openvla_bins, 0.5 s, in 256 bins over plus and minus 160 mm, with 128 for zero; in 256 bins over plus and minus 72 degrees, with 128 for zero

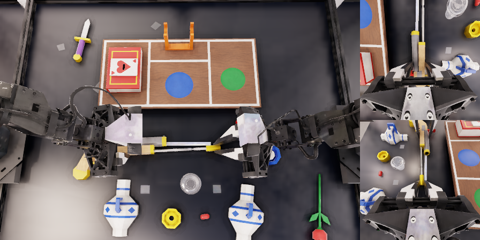R 93 65 678, -75 22 62, -5 -96 28, 13. L -129 63 686, 34 24 91, 4 96 -27, 39. Camera 693, -1 -27 -96

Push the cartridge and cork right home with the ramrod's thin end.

122 128 129 128 128 128 0 128 128 128 128 128 128 108
